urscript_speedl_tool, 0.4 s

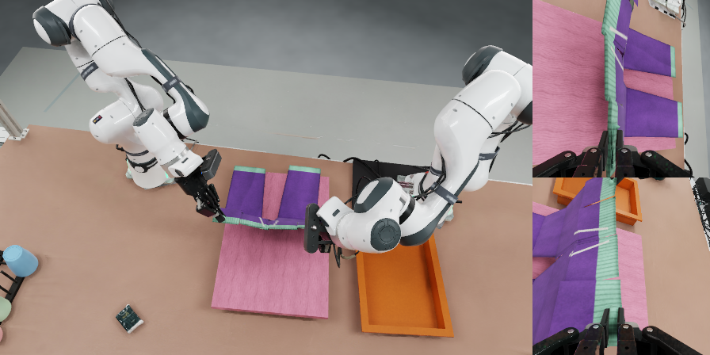R -133 1037 588, 52 75 -41, -8 -43 -90, 12. L 140 1048 559, -30 82 49, 6 -50 86, 12. Camera 1334, 0 82 57, 100 0 0

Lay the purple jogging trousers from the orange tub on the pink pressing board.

speedl(in_tool([-0.108, 0.061, 0.150, 0.22, -0.01, 0.16]), a=5) # right
rq_move(255) # right
speedl(in_tool([-0.016, -0.176, 0.059, 0.00, 0.00, 0.00]), a=5) # left
rq_move(255) # left
